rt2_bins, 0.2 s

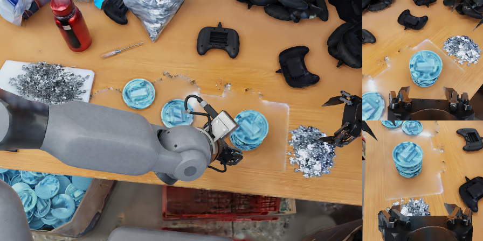R 471 -339 126, 9 46 -88, 99 -14 3, 87. L 403 -122 124, 35 -35 -87, -70 -71 0, 69. Camera 113 -35 1142, 31 3 -95, 11 -99 0

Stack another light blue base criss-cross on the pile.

0 128 128 128 128 128 128 0 127 151 122 126 126 119 1
